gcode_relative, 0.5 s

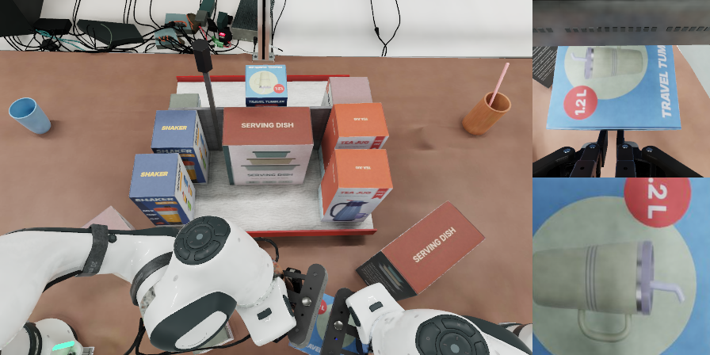R 20 -183 182, 1 5 -100, 94 -34 0, 53. L 70 -62 221, -18 -42 -89, -93 36 2, 14. Camera 23 10 926, 44 -1 -90, 0 -100 2

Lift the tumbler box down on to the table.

T1 G91 G1 X-0.6 Y-9.5 Z-26.5 A-0.9 B-0.5 C0.3 S52.1
T2 G91 G1 X-0.7 Y8.7 Z-30.9 A1.5 B-0.5 C-0.2 S13.6
